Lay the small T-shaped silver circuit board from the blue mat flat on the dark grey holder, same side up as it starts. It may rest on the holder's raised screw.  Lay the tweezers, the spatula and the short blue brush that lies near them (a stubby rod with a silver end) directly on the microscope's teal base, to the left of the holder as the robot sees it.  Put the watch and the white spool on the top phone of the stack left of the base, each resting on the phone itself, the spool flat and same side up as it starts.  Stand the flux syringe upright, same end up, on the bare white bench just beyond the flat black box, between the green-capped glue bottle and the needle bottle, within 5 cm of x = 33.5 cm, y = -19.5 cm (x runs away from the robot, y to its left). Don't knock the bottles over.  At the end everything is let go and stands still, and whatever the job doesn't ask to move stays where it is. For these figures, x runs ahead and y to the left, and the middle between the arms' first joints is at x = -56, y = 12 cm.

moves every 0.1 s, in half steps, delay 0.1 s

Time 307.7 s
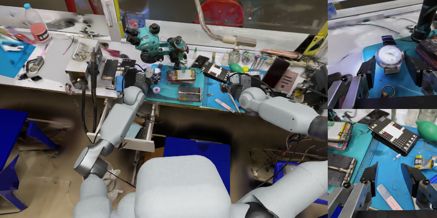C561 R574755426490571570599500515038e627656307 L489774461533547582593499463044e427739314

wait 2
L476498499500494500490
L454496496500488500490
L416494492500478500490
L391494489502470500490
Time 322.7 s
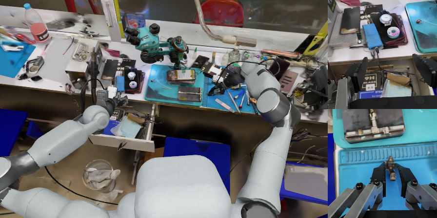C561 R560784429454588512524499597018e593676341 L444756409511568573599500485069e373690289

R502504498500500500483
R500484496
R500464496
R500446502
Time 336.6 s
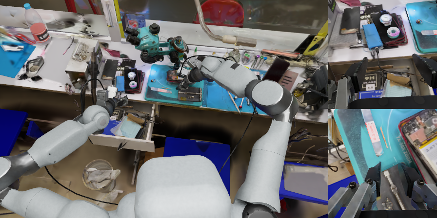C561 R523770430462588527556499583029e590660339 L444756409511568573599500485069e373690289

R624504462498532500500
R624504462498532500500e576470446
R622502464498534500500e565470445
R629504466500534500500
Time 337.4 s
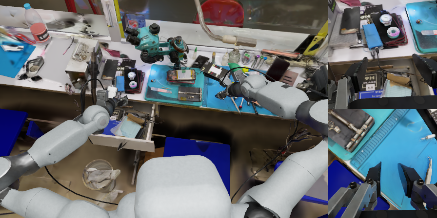C561 R575772418479589541589500546025e619655317 L444756409511568573599500485069e373690289

R609530473500530500500
R579534476498522500500
R555528485500516500500
R524514493500508500500
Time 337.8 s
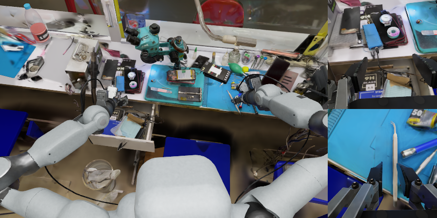C561 R592777414486588545595499531025e625655311 L444756409511568573599500485069e373690289

R510508494
hold
hold
R500506502
R500510506500498502500
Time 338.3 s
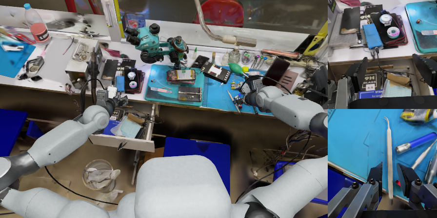C561 R593779414487589544596500529025e625656310 L444756409511568573599500485069e373690289

R498512508
R502512510
R498510510502498500500
R498510510
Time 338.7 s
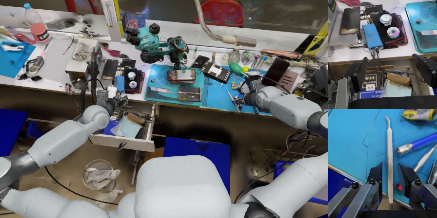C561 R593781415485588545595500531025e624658312 L444756409511568573599500485069e373690289

R500512506
R498514504
R500512502e490500510
R500512500
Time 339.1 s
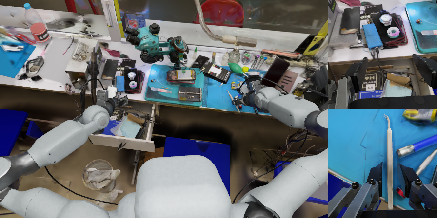C561 R592784416485588545595500531025e623659314 L444756409511568573599500485069e373690289

R502514500
R502510500
R500500500
R500500500500500500500
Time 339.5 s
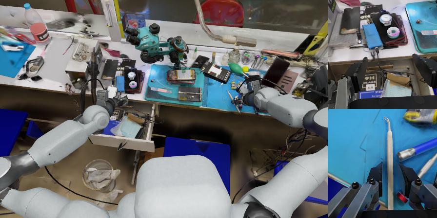C561 R592784417485588546595500531025e622659315 L444756409511568573599500485069e373690289

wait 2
R500504498
R500504498
R500504498500500500476
R502504498500500500476
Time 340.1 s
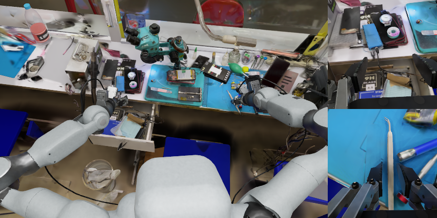C561 R592784418485588546595500531015e622659315 L444756409511568573599500485069e373690289

R502504498500500500486
R502502500500500500493
R502502500500500500493
R502502498500500500493
R502482498
R502462498
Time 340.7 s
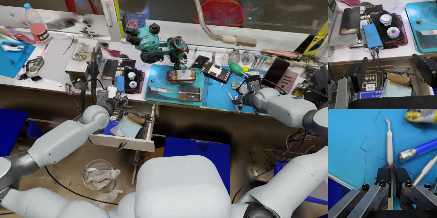C561 R592784417485588545595500531008e623658314 L444756409511568573599500485069e373690289

R498446504
R498444506
R500466504
R500486504
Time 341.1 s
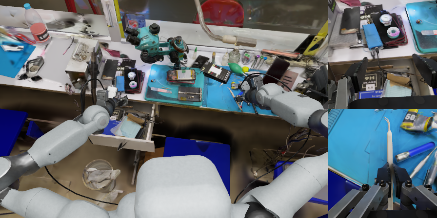C561 R592775417485588546595500531008e624655312 L444756409511568573599500485069e373690289

hold
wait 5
R478496501500494500493
R458490502500486500493
R416486504500474500493
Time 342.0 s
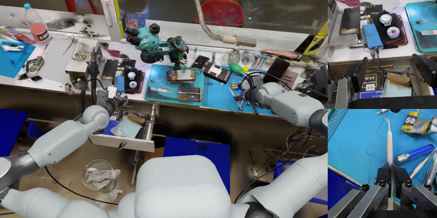C561 R589774417483588545594500535008e622654313 L444756409511568573599500485069e373690289

R390484507500466500493
R366490506498460500493
R364498506500458500493e435486559
R364500508500458500493
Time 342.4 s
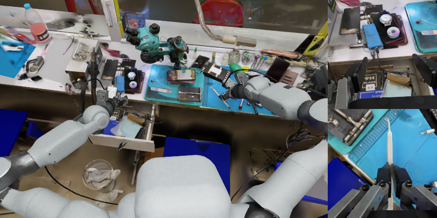C561 R563772418471588538580500560008e613651321 L444756409511568573599500485069e373690289

R368502508500458500493
R366500510500458500493
R364500510500458500493
R364498512502458500493
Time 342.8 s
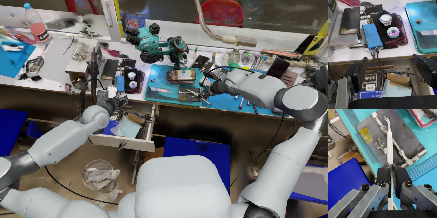C561 R536772418462588527558501582008e597652333 L444756409511568573599500485069e373690289

R366498512502458500493
R364498510500458500493
R364498512500460500493
R381508514502466500493
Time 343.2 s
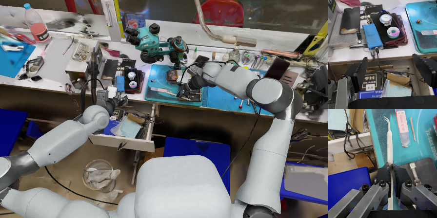C561 R508772419456589513530501595008e579657342 L444756409511568573599500485069e373690289

R399516515502470502493
R438532509500482502493
R468544510502494500493
R490540504e500544508
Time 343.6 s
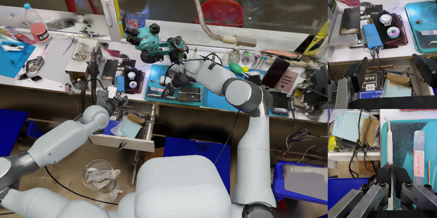C561 R495778421454588507517500599008e567665346 L444756409511568573599500485069e373690289

R492528500e510538504
R492508502
R496500502
hold
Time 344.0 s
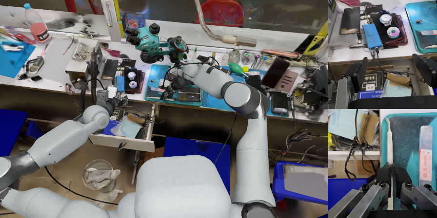C561 R494782420454589507516500599008e567670347 L444756409511568573599500485069e373690289

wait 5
R498500502500500500514
R498500500500500500510
R498502498500498500508
hold
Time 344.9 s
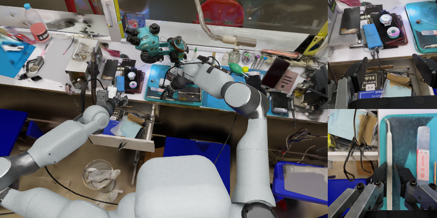C561 R494781421454589508516500599017e568669347 L444756409511568573599500485069e373690289

hold
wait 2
R504480500500512500500
R508460500500524500500
R524442499500538502500
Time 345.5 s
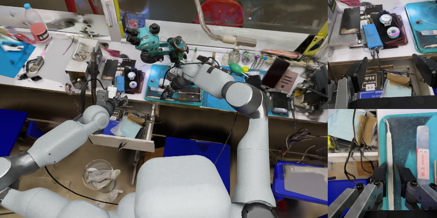C561 R495778421455589512525500597017e572666346 L444756409511568573599500485069e373690289

R538438496500548502500
R566464491498552500500
R582486490498552502500
R596502491498552502500
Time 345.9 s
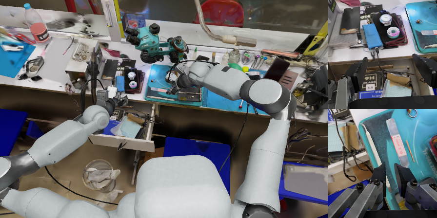C561 R508770423463588529560499580017e586657340 L444756409511568573599500485069e373690289

R598502493498554500500
R594502496498554500500e545476472
R594502496498552502500e533474474
R604502499500554498500
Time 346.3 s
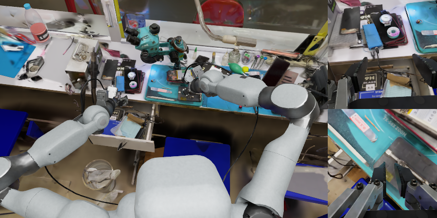C561 R526771423474588540584501554017e597655335 L444756409511568573599500485069e373690289

R606504499500556498500
R596504497498554500505
R598504501498554500505
R600500505500554500505
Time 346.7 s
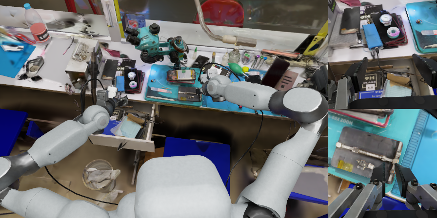C561 R551772424496589546600500510021e604654330 L444756409511568573599500485069e373690289

R600500503500554502500
R600502503500554500500
R602502503500556500500e530538491
R600504505500556500500e532550490
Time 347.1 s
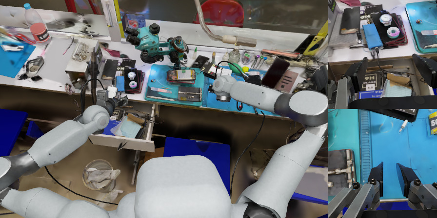C561 R569772425512588545597500474023e607657329 L444756409511568573599500485069e373690289

R598510505500558502500
R592518506500556502500
R594526506500554500500e506554508
R572530505500542498500e506560506
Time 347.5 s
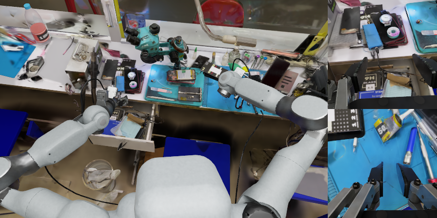C561 R592775426531588535575500434023e611666329 L444756409511568573599500485069e373690289

R552530502500532502500
R526516501500516502500
R510502502
hold
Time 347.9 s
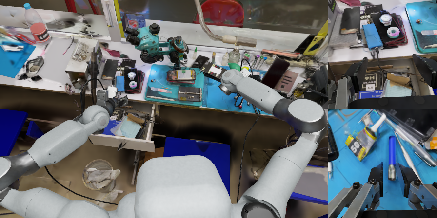C561 R598779426535589531566500425023e611672330 L444756409511568573599500485069e373690289

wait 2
R508510502
R516520503500500498500
R514526501
R508526500e512544493
